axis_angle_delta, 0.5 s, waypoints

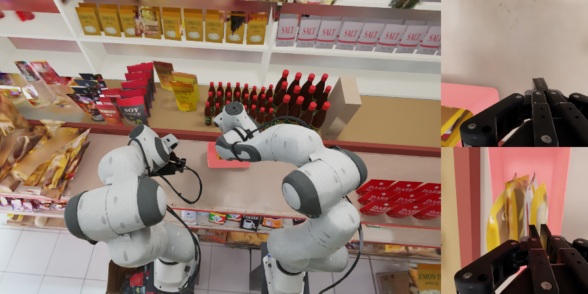R 473 32 159, 9 1 -100, -99 -8 -9, 8. L 350 253 125, 0 -37 -93, 0 93 -37, 1. Camera -153 39 1250, 50 3 -87, 7 -100 1

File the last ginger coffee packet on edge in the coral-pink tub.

right position: -0.1 -0.1 -0.2; rotation: 0.08 -1.00 -0.03 0.6; gripper: 2.4
left position: 0.0 0.0 0.0; rotation: -0.03 -0.85 0.52 0.1; gripper: 0.1
